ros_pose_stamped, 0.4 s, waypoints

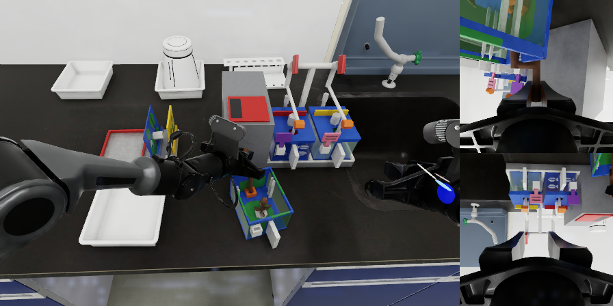R 253 -289 276, 84 4 -55, -5 100 -1, 30. L 421 -63 118, 66 -60 -45, 62 77 -12, 12. Camera 2 -3 604, 66 -3 -75, -2 -100 3
right_pose: {position: {x: 0.2531, y: -0.2886, z: 0.2759}, orientation: {x: -0.023, y: 0.879, z: 0.009, w: 0.475}}
right_gripper: {position: 0.0301}
left_pose: {position: {x: 0.4210, y: -0.0635, z: 0.1175}, orientation: {x: 0.255, y: 0.813, z: -0.220, w: 0.475}}
left_gripper: {position: 0.0125}

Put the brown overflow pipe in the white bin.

right_pose: {position: {x: 0.2531, y: -0.2887, z: 0.2759}, orientation: {x: -0.023, y: 0.879, z: 0.008, w: 0.475}}
right_gripper: {position: 0.0297}
left_pose: {position: {x: 0.4230, y: -0.0655, z: 0.1932}, orientation: {x: 0.251, y: 0.812, z: -0.221, w: 0.478}}
left_gripper: {position: 0.0000}
